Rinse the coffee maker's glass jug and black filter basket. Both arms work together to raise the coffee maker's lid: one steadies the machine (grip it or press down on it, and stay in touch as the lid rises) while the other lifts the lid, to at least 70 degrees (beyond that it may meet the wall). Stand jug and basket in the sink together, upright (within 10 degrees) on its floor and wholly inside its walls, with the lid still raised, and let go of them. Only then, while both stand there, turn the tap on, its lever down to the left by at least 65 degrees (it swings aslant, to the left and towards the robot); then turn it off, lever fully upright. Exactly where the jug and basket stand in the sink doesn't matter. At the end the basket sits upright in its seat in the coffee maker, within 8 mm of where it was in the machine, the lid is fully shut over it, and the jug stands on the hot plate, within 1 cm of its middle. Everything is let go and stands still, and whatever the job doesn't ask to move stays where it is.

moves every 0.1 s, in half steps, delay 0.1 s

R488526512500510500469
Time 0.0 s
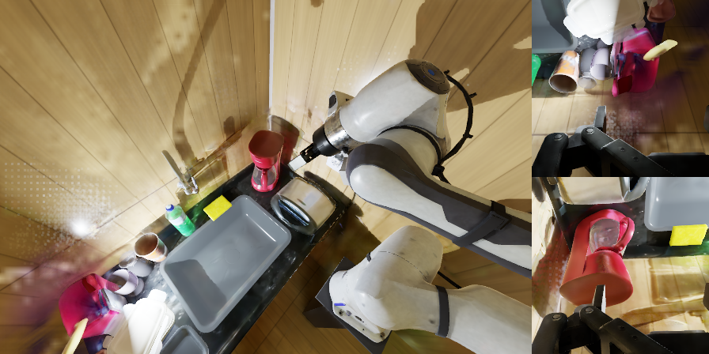C553 R522607350466587536427500431088e615565231 L401607229465587535430500429088e517566131

R477554524500520500469
R459592543500534500471
R447622559501544498488
R442640571500552496500
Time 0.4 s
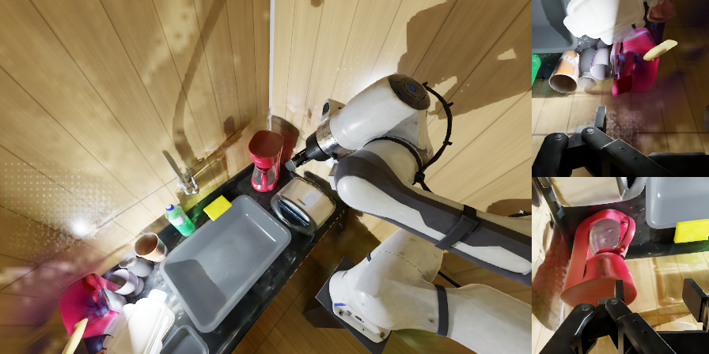C553 R516618354470586541418498443058e607558235 L401607229465587535430500429088e517566131

R442646575499554495500
R444640576499552495500
R445632574498548496500
R445620570498544499500
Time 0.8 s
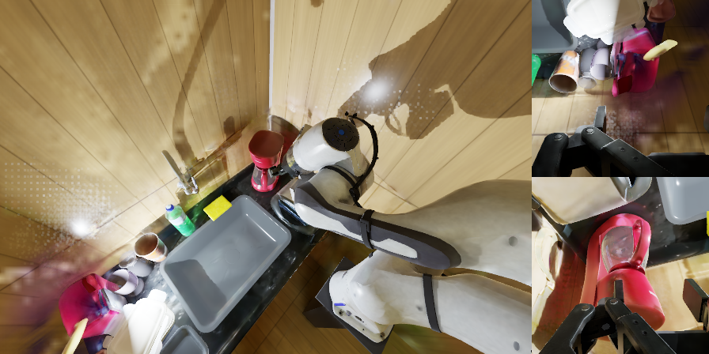C553 R508639362483586548406500466058e585546244 L401607229465587535430500429088e517566131

R444608567498542499500
R443600566497540501500
R439596564499538502500
R442586559498532503500
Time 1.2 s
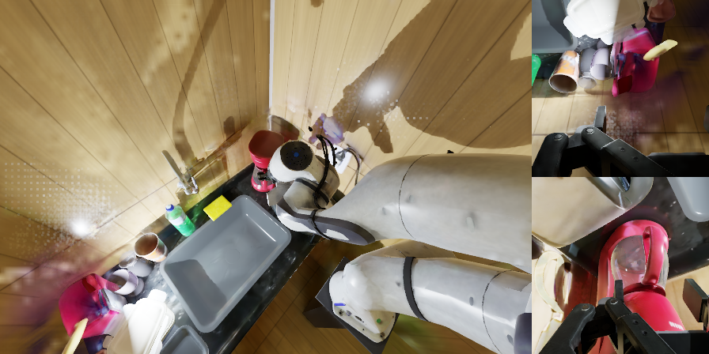C553 R502656370495586551401503486058e564541258 L401607229465587535430500429088e517566131

R445576554497528505500
R460544541499518506500
R469518528499510506500
R480500518499504506500
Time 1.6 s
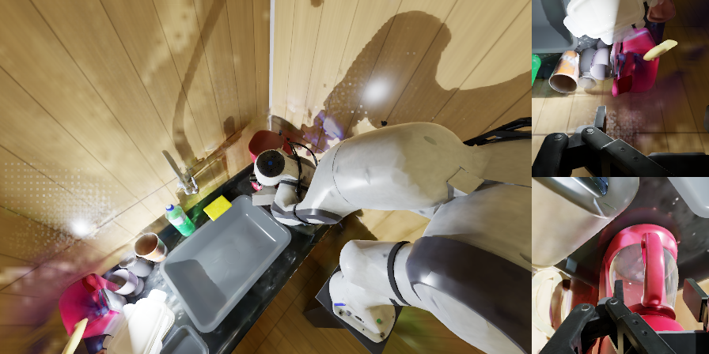C553 R498664374499587550400502496058e554540269 L401607229465587535430500429088e517566131

R485494510
R490494506
R491496507
R493496505
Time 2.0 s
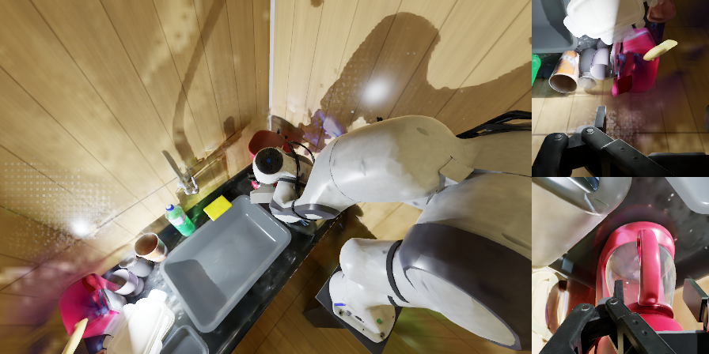C553 R497663375499587550400501496058e554540270 L401607229465587535430500429088e517566131

R494498503
R496500502
hold
hold
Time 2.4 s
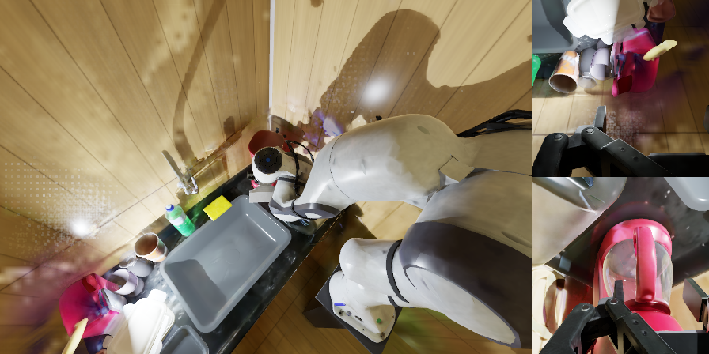C553 R496663375498587550400500496058e554540271 L401607229465587535430500429088e517566131

hold
hold
hold
hold
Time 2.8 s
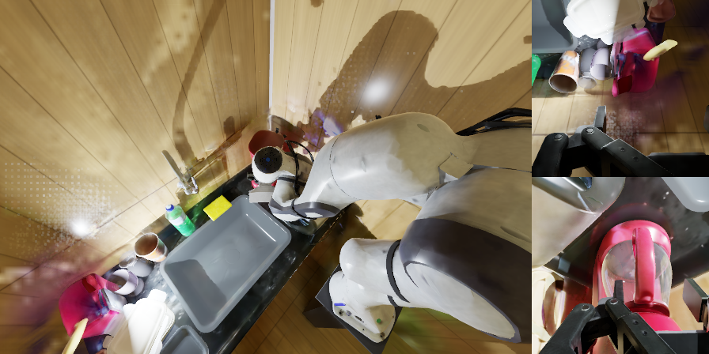C553 R497663376498587550400500496058e553540272 L401607229465587535430500429088e517566131

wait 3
R500512507
R501524514
R499532518
R492536518
R488532516498502503500
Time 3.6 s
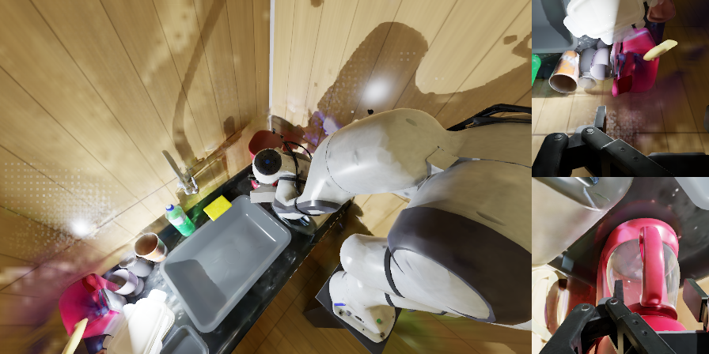C553 R498667378500586551400502497058e552541277 L401607229465587535430500429088e517566131

R487528514
R487524511
R489524507
R491526507
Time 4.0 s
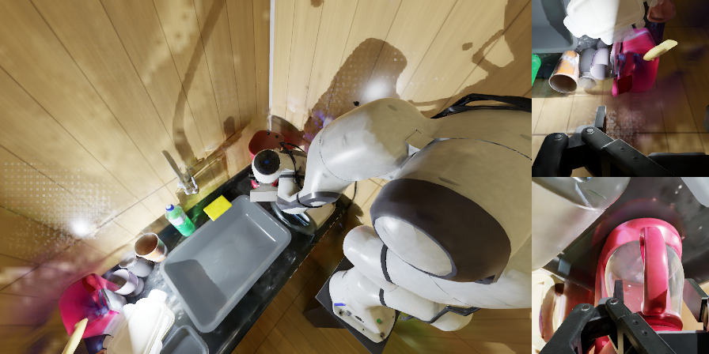C553 R497671381500586550400501498058e550542282 L401607229465587535430500429088e517566131

R493528508
R497532510
R500534512
R503538515
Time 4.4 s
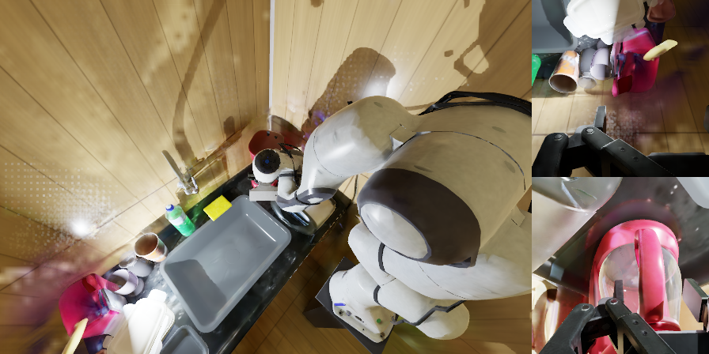C553 R495673382497587549400498497058e548543286 L401607229465587535430500429088e517566131

R506542517503502495500
R507538516504500493500
R509532512505500491500
R508526510505500491500
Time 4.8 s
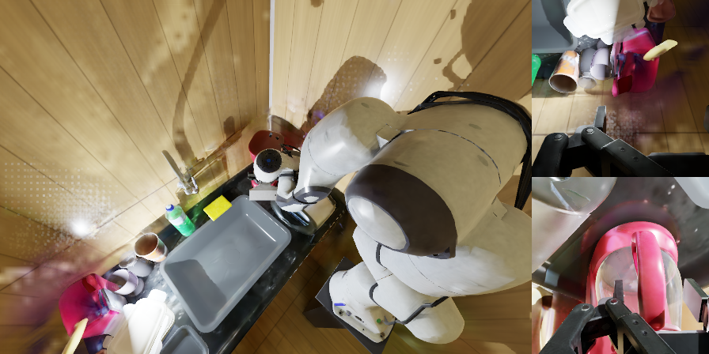C553 R495676384496587548400497498058e546544287 L401607229465587535430500429088e517566131

R508522507505500491500
R506520506504500493500
R506520506504500493500
R507520504504500493500
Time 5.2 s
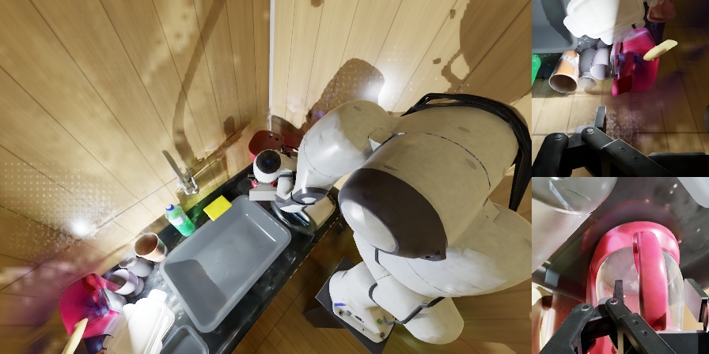C553 R495676384496587549400497498058e543544286 L401607229465587535430500429088e517566131

R510518506504500493500
R511514504504500493500
R510510503
R506504501
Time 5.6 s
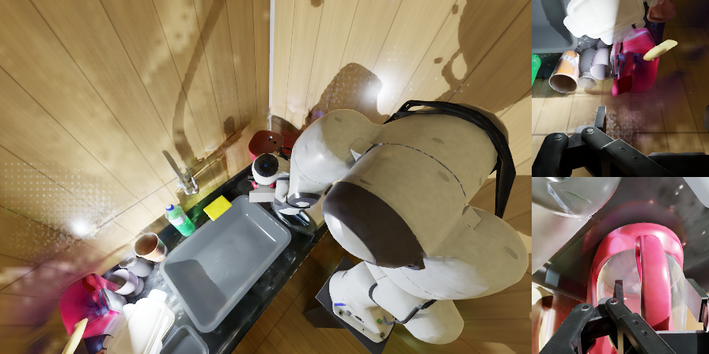C553 R496679385499586551400501498058e538546285 L401607229465587535430500429088e517566131

hold
R498496496
R498496496
R498496496
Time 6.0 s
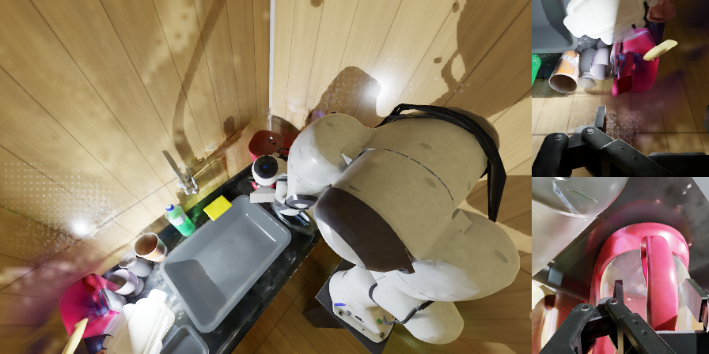C553 R496679385500586551400501498058e537547284 L401607229465587535430500429088e517566131

R498496496
R498496496
R498496496
R498496496
R498496496
R499496497
R499496497
R500498496
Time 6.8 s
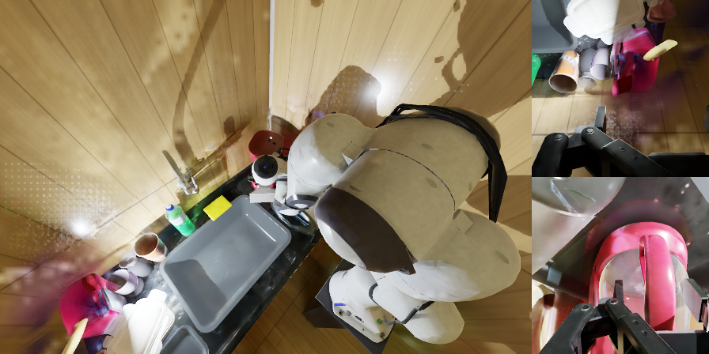C553 R496678385499586551400500498058e537547284 L401607229465587535430500429088e517566131

R500500496
R502502497
R505502496
R505504496
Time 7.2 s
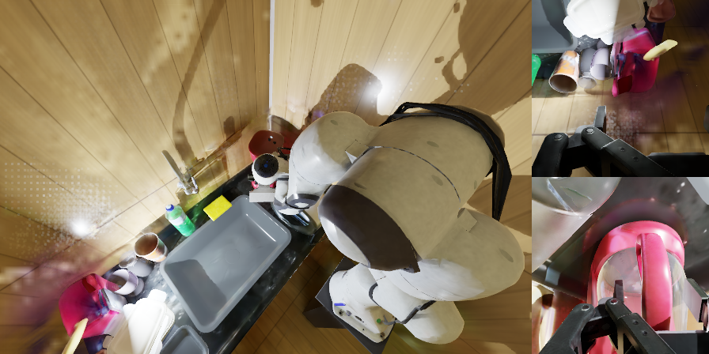C553 R496678385498586551400499498058e538546285 L401607229465587535430500429088e517566131

R505504496
R504504498
R504502498
R502502497
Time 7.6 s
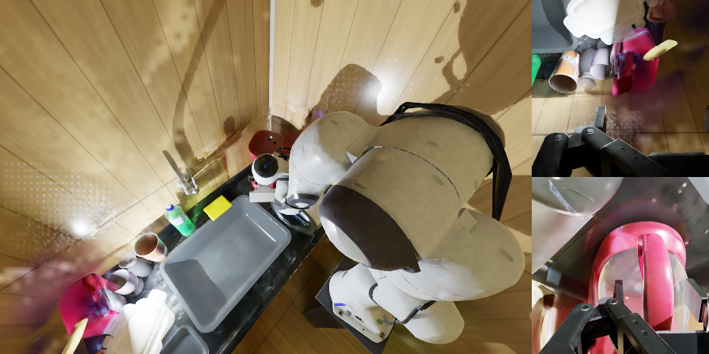C553 R496678385499586551400500498058e538546285 L401607229465587535430500429088e517566131

hold
R501500498500500500460
R500500500500500500460
R500500500500500500460
